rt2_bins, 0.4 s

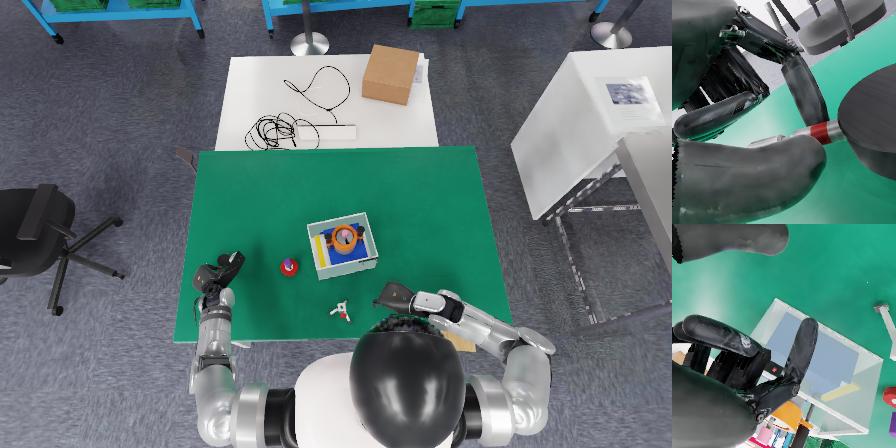R 262 -88 143, 1 18 -98, 57 81 15, 47, tips 35 126 121, 46 147 148, 30 99 79, 7 105 80, -18 110 73. L 458 493 34, 15 -7 -99, -40 -92 0, 8, tips 71 -132 82, 88 -117 130, 48 -91 76, 27 -99 79, 11 -103 74. Camera 51 53 1287, 42 0 -91, -4 -100 -2

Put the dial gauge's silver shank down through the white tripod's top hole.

0 128 128 128 128 128 128 141 128 128 128 128 128 128 128 128 128 128 128 128 128 128 128 128 128 128 128 128 128 255 128 128 128 128 128 128 128 128 128 128 128 128 128 128 128
